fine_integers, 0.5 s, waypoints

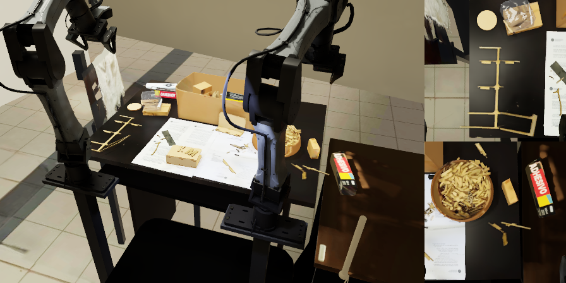R 270 -322 316, 45 1 -89, 0 -100 -1, 93. L 270 325 318, 44 1 -90, 2 -100 0, 95. Camera -636 -347 712, 78 26 -57, 32 -95 0
27029,-32163,31562,-30484,87,-7320,9326,27034,32509,31758,-30506,-306,-7100,9497

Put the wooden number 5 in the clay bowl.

done
